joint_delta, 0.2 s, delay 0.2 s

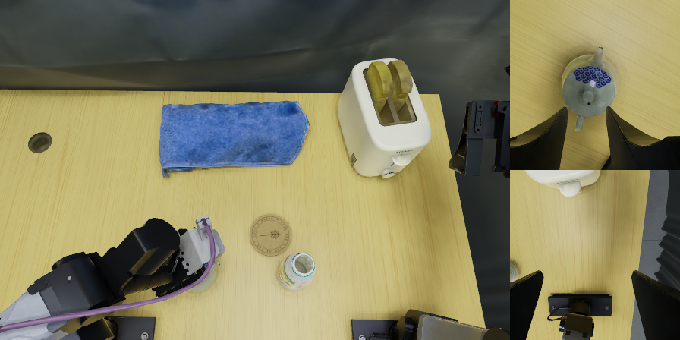R joints -12 85 111 -88 -6 -10, 269 -355 320, 48 0 -88, -1 -100 -1, 87. L joints -51 53 40 -44 6 10, 128 132 119, 26 -49 -83, -89 -46 -1, 38. Camera 50 -3 818, 37 0 -93, 1 -100 0

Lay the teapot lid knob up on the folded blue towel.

L492545465563495493498
